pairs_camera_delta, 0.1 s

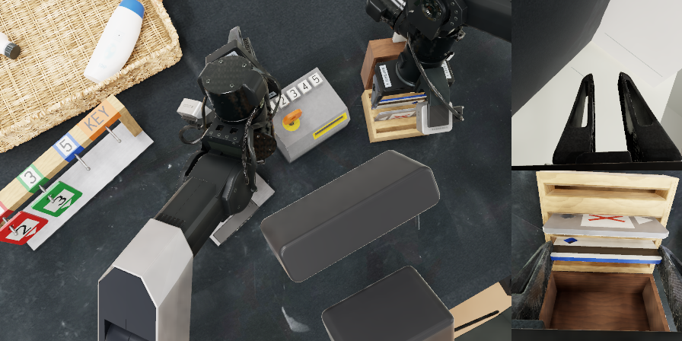R 239 -119 802, 2 37 93, -99 14 -3, 86. L -21 -185 698, -9 -81 58, -57 -43 -70, 23. Camera 817, 0 -21 -98

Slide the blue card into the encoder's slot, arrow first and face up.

R: position x=-1 y=-2 z=-2 rotation rx=+0.3 ry=-0.2 rz=+0.0 grip=-40 | L: position x=+0 y=+0 z=+0 rotation rx=+0.0 ry=+0.0 rz=+0.1 grip=+1
